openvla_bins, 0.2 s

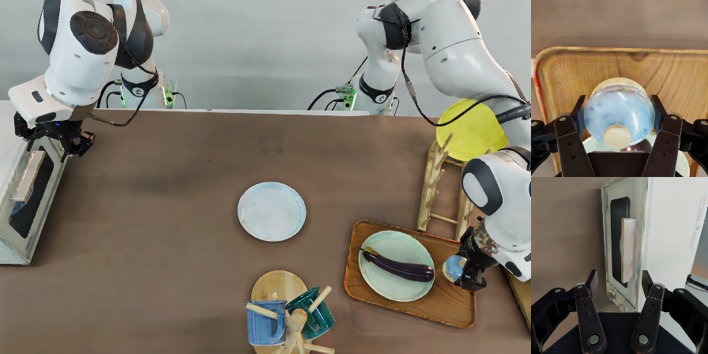R -455 -53 794, -57 49 66, -82 -32 -48, 60. L 462 223 907, -2 57 82, -25 79 -55, 64. Camera 890, 6 -59 -81

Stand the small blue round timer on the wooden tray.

128 128 128 128 128 128 172 128 131 133 127 128 128 71
